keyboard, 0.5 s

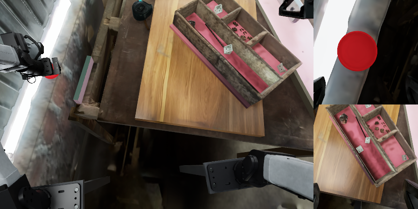R 288 230 264, -6 88 47, 99 0 13, 98. L -430 731 393, -8 92 38, 97 -1 23, 98. Camera 598, 6 95 32, 100 -6 0

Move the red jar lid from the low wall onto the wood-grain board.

L> w1
